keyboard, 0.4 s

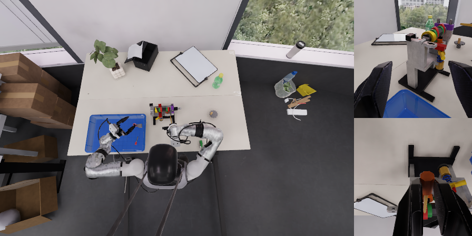R -15 853 208, -10 94 32, -99 -5 -15, 12. L -252 856 244, 75 5 66, 66 0 -75, 59. Camera 1053, 1 95 30, 100 -1 0

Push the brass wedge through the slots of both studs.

R> d4 r4 w1 k1 e3 l2 x12
